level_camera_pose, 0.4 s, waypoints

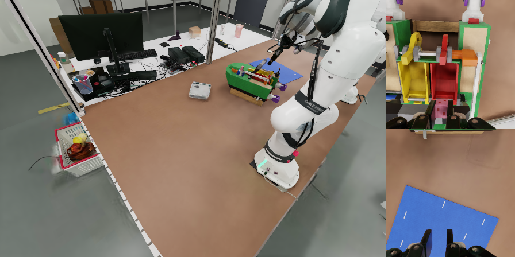R 733 372 1356, -3 100 2, -81 -4 58, 22. L 530 470 1037, -22 96 16, -54 1 -84, 17. Camera 752, 5 74 67, 100 -7 0
R683593589497600502419496558022 L633617509478596516446501416017

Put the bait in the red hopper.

L632627511479597515442500418000
